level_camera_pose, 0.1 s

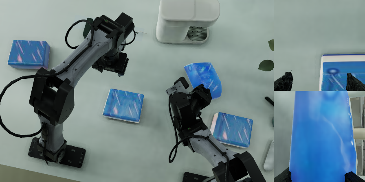R 235 989 233, 48 45 76, 43 -87 25, 41. L -92 967 288, -5 98 -20, 97 0 -24, 66. Camera 1072, 0 98 22, 100 0 0
R559747308548545576543413525041 L477742322495598480597500476066

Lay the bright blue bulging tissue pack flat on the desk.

R564745316550543575551415514000
